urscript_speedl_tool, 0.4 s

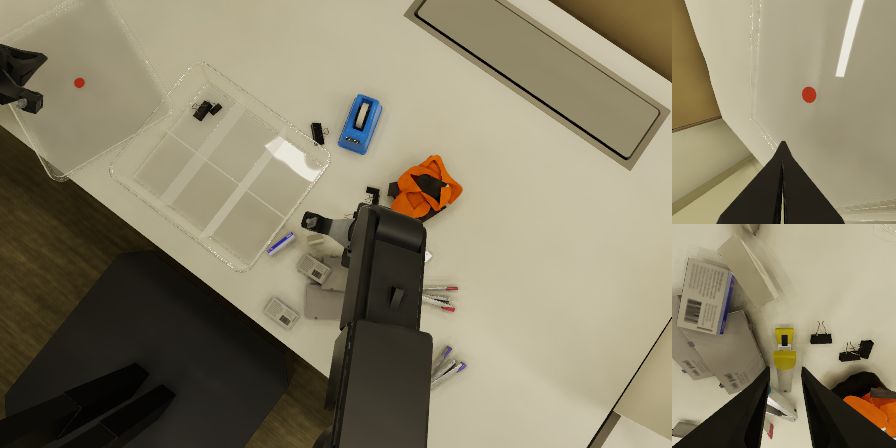R 53 799 64, 0 100 1, 29 -1 96, 35. L -515 779 386, 42 71 56, -43 70 -57, 0. Camera 832, 0 99 12, 100 0 0

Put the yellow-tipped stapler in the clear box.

speedl(in_tool([0.000, 0.007, 0.027, 0.00, 0.00, 0.00]), a=5) # right
rq_move(163) # right
speedl(in_tool([0.000, 0.000, 0.000, 0.00, 0.00, 0.00]), a=5) # left
rq_move(255) # left
